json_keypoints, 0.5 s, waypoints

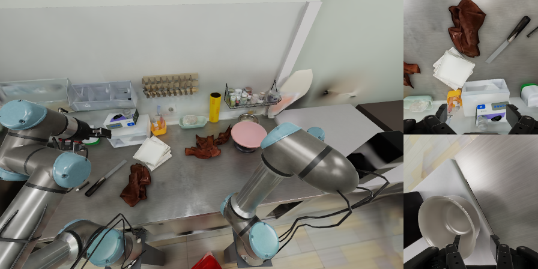R 417 -773 97, 7 -47 -88, 37 83 -42, 48. L 371 374 410, 51 0 -86, -3 100 -1, 88. Camera -84 -54 925, 66 -3 -75, -3 -100 0
{"right": {"points": [409.3, -716.3, 202.0, 404.8, -801.4, 111.0, 430.1, -744.7, 82.3]}, "left": {"points": [310.0, 373.7, 513.7, 369.6, 427.9, 409.8, 372.6, 320.4, 411.1]}}

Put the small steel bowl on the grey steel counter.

{"right": {"points": [412.4, -739.4, 161.7, 408.0, -824.4, 70.6, 433.2, -768.2, 42.2]}}
